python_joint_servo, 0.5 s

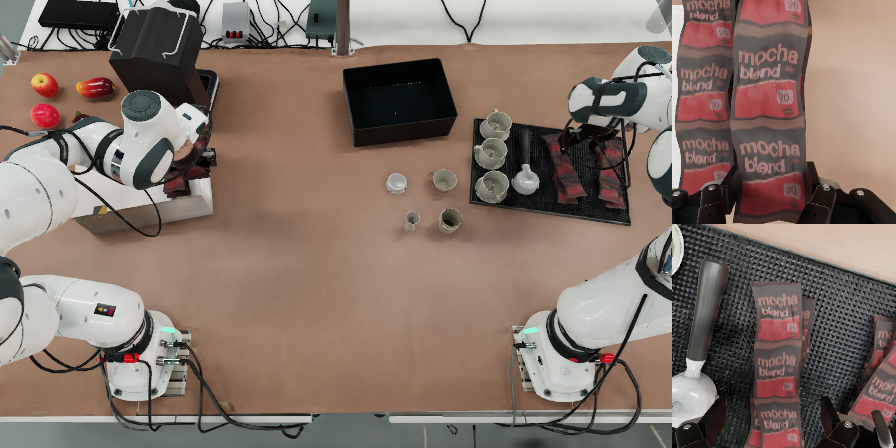R joints 6 8 -20 -133 4 140 -24, 499 -649 121, -2 -1 -100, 14 -99 1, 81. L joints -10 -24 -14 -158 2 145 -33, 393 389 202, 20 3 -98, 15 -99 0, 57. Camera -191 18 1187, 40 1 -92, 0 -100 -1
right.servo_j([0.102, 0.143, -0.341, -2.319, 0.066, 2.445, -0.418])
right.gripper.move(0.081)
left.servo_j([-0.169, -0.416, -0.236, -2.756, 0.033, 2.531, -0.572])
left.gripper.move(0.057)

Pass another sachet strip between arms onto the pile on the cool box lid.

right.servo_j([0.092, 0.162, -0.339, -2.303, 0.103, 2.455, -0.447])
left.servo_j([-0.173, -0.462, -0.229, -2.784, 0.054, 2.534, -0.592])
left.gripper.move(0.017)
